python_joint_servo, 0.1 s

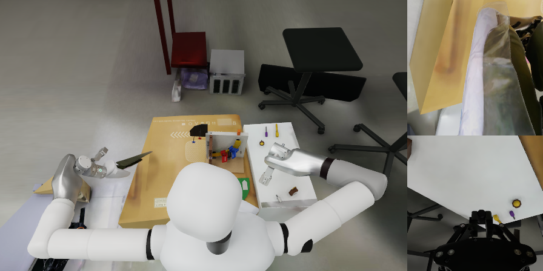R joints 114 62 -130 -114 -102 -67 7, 413 -330 150, 30 -22 -93, 58 81 0, 11. L joints -38 85 55 -82 -31 0 -66, 384 417 113, 19 -48 -86, 19 -84 51, 70. Camera -160 33 1250, 56 -1 -83, -4 -100 -1
right.servo_j([1.994, 1.078, -2.274, -1.995, -1.786, -1.165, 0.131])
right.gripper.move(0.011)
left.servo_j([-0.656, 1.478, 0.952, -1.432, -0.547, 0.007, -1.152])
left.gripper.move(0.070)

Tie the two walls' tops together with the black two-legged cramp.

right.servo_j([1.968, 1.048, -2.254, -1.923, -1.662, -1.155, 0.119])
right.gripper.move(0.000)
